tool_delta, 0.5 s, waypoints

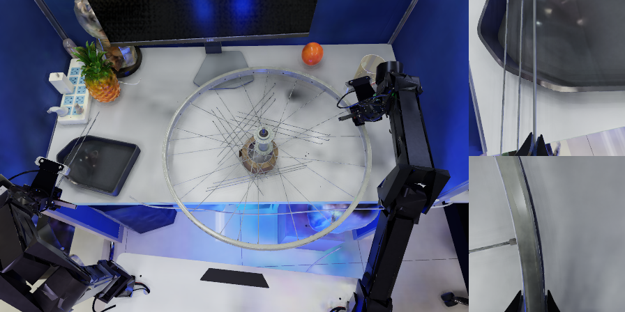R 351 815 486, -6 96 28, 96 -2 28, 12. L -515 810 267, -10 83 55, 92 29 -27, 1. Camera 886, -2 91 41, 100 2 0

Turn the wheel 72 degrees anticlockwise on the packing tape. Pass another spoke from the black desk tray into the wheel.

R502491501504501495488 L500500500500500500499
